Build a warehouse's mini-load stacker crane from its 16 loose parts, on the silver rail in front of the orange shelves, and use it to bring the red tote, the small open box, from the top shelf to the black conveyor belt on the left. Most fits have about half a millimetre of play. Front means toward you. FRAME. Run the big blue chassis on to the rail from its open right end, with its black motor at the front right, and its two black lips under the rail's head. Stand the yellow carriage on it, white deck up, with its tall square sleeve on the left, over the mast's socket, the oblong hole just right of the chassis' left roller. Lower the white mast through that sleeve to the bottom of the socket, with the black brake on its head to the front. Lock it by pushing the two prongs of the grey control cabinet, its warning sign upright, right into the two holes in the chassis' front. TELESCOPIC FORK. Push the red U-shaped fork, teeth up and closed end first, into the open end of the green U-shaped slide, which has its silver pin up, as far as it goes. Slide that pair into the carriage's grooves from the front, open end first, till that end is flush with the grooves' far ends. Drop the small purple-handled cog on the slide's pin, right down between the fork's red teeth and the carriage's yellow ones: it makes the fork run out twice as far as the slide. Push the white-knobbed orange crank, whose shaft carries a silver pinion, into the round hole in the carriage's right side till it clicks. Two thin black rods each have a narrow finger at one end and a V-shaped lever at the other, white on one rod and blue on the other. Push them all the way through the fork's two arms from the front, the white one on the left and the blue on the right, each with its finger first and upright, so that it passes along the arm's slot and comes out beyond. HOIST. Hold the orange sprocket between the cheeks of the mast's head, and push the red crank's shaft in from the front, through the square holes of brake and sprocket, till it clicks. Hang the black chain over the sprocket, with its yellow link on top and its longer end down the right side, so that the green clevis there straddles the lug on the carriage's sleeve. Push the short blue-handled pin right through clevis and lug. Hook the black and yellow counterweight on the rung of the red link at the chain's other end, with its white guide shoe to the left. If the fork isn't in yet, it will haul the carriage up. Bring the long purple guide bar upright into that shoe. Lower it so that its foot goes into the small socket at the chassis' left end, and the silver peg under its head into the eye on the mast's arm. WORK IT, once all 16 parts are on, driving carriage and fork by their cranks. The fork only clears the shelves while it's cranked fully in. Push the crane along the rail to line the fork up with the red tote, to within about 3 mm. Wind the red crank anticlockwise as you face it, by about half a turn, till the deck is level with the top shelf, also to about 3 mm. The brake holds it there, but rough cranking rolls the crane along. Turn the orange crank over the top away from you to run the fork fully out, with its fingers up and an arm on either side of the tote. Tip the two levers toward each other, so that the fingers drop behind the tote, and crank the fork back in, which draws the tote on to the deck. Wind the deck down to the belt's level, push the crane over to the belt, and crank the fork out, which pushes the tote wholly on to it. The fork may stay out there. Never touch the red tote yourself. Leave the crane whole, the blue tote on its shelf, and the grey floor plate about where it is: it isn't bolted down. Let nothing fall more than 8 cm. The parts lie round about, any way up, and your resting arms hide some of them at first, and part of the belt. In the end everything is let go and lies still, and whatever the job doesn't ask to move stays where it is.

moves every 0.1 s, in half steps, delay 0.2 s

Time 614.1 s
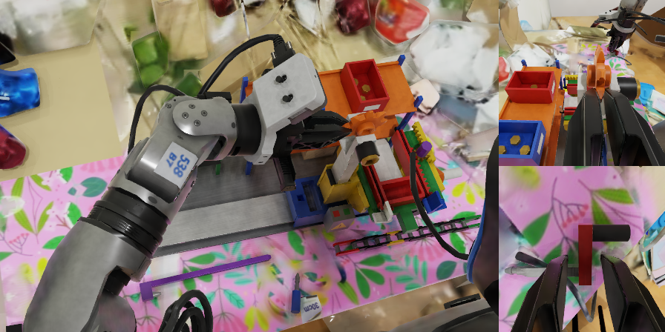C563 R635677325517597517581496442025e618618281 L540627326593527525525501403005e481614271

R504504501 L501514498
R503504503 L499514497
R503504503 L500512500
R506506502 L500510500
R504504501 L501508498
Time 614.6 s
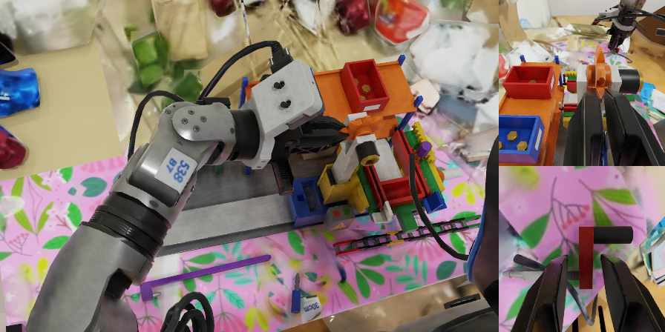C563 R635678326517597518581496442025e618618282 L540629326593527525525502403005e481615271

R504502501 L501510498
L501508498
L500506500
hold
hold
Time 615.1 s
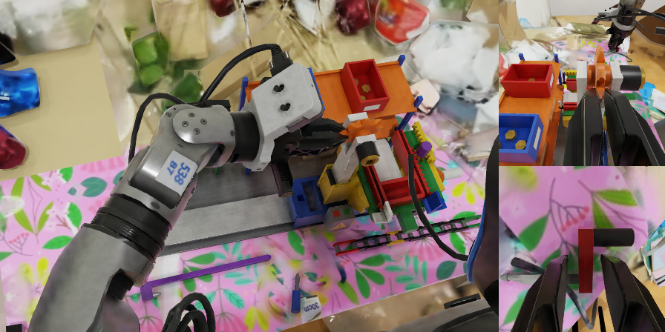C563 R635679326517597517581496442025e618618282 L540630326593527525525502403005e482615271

hold
hold
R500500500499500497475
R500500500498500499475
R500500500498500499489
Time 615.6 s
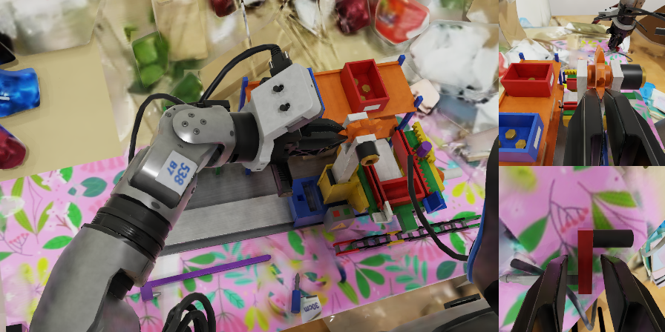C563 R635679326518597518581496442011e618618282 L540631326593528525525501403005e482615271

R501500498500500500491
R501500498500500500491
R501500498500500500491
hold
hold
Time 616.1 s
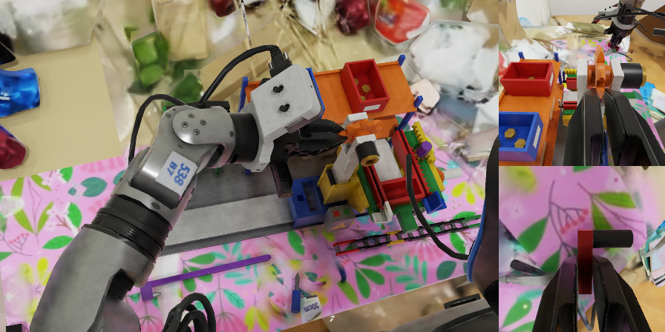C563 R636679326518597517581495442010e618618282 L540631326593528525525501403005e482615271

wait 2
R498490499
R498480499
R497470501
R496466505
R496464505
R495464502 L500502500
R495472502
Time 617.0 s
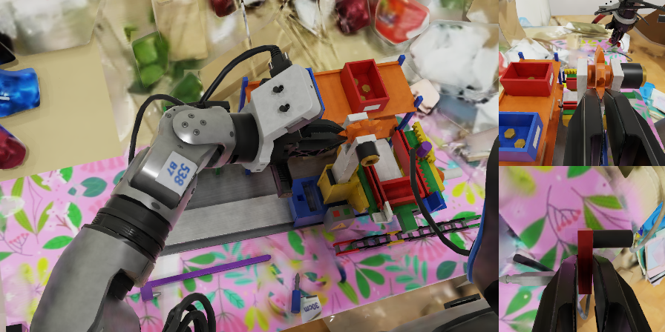C563 R636673325520597516581493442010e619617281 L540631326593528525525501403005e482615271

R496472505506486500491
R498470506510474497491
R497470508512472496491
R491470507513468494491
R487468506515464495491
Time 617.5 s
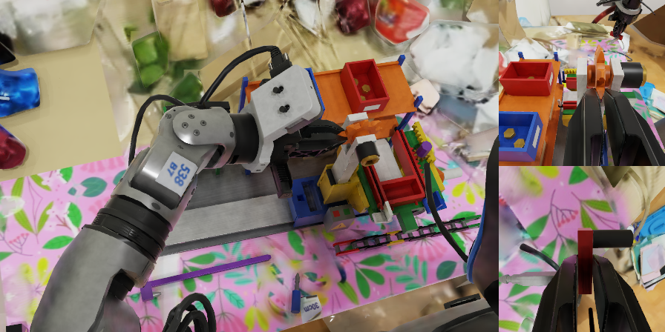C563 R637667325519596522587495450010e621615278 L540631326593528525525501403005e482615271

R491474507512474496491
R486474510513472494491
R485472507515468495491
R490476505513474494491
R486474510515474495491
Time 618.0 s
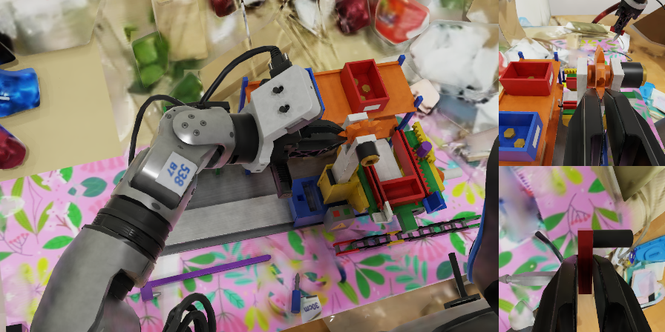C563 R634663324516593533596494472010e624612272 L540631326593528525525501403005e482615271

R482472508517470495491
R488476504513476494491
R485474507515474493491
R480472508517470493491
R485476505513474494491
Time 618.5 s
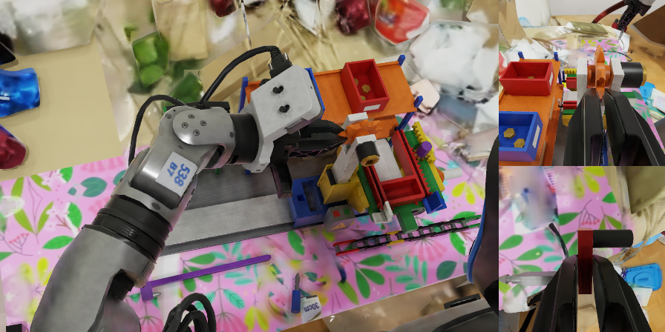C563 R631658325511589544599492491010e627607265 L540631326593528525525501403005e482615271

R485474507515474495491
R482474504515470493491
R485476505515474493491
R483476507515474493491
R481474506515470493491
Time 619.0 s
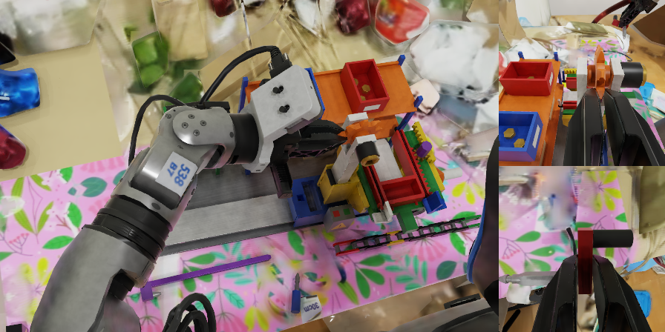C563 R627655323504585553598488512010e628603260 L540631326593528525525501403005e482615271

R484478503513474494491
R482478504515474495491
R480476503515472493491
R481478499515474493491
R479480499515474495491
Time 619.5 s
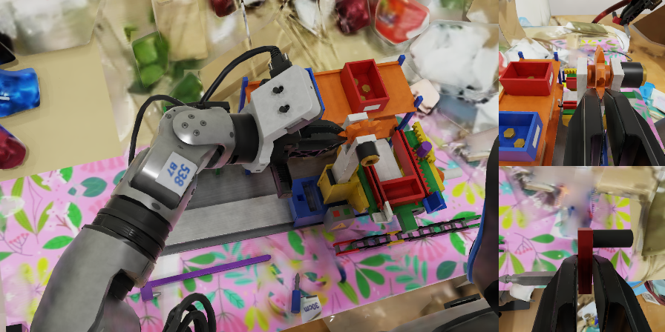C563 R623651323495580560593482532010e628599256 L540631326593528525525501403005e482615271

R477480498515472495491
R479482499513474494491
R478484496513474494491
R474486495513474494491
R475486493511474493491
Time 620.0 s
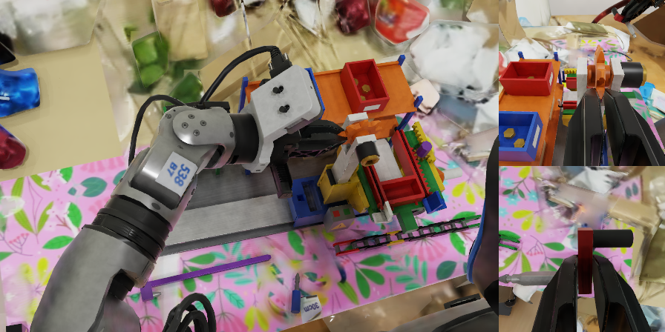C563 R618647323485575565584474548010e628596252 L540631326593528525525501403005e482615271

R475486493511474493491
R473486492511474493491e492504482
R473488492513474494491e492506482
R473488492513474494491
R472490490511472493491
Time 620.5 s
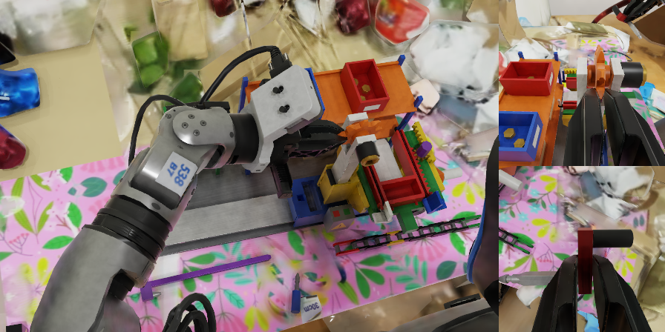C563 R611645322475570567571466562010e627595250 L540631326593528525525501403005e482615271

R472490490511474493491
R482494491508484496491
R482494491508484496491
R478494490506482496491
R472492488508476495491
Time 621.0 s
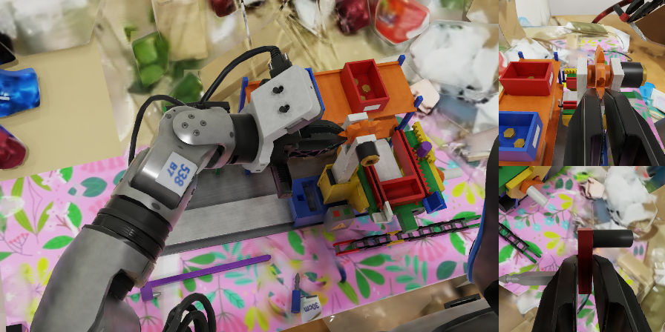C563 R606643321466566567557458571010e626595248 L540631326593528525525501403005e482615271

R480494491506482496491
R478496490506482496491
R476496489508482496491
R470494489508478496491
R476496489506482496491
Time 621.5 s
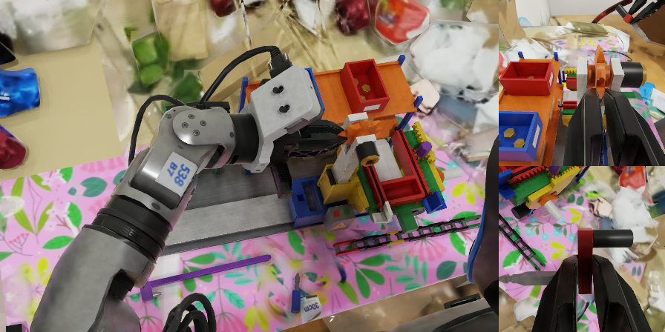C563 R600641319458564565543452576010e627594248 L540631326593528525525501403005e482615271

R476496489506482496491
R474496489508480496491
R470496489508478496491
R474496490506480496491
R474496490506482496491
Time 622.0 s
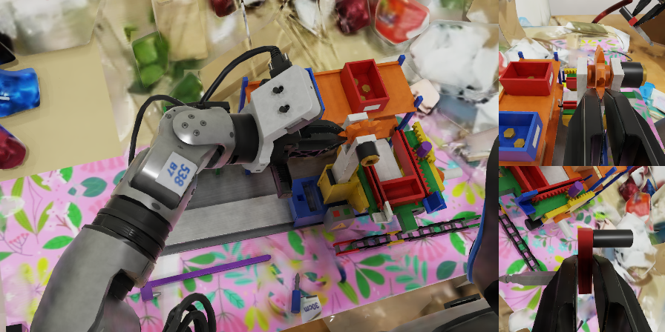C563 R594640318450561561529446579010e627594249 L540631326593528525525501403005e482615271

R470496489508480496491e498510499
R468496488508478496491
R472498488507480498491
R472500488505482498491
R468498488506482496491
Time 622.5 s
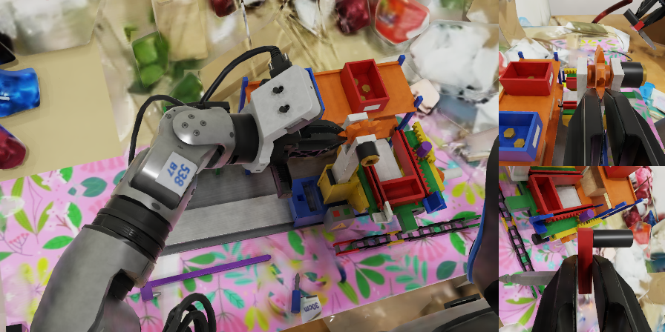C563 R588639316443560556514440579010e627595251 L540631326593528525525501403005e482615271

R466498488506480496491
R468498488506480496491
R470500489505482498491
R468500488507482498491
R469500487505482498491
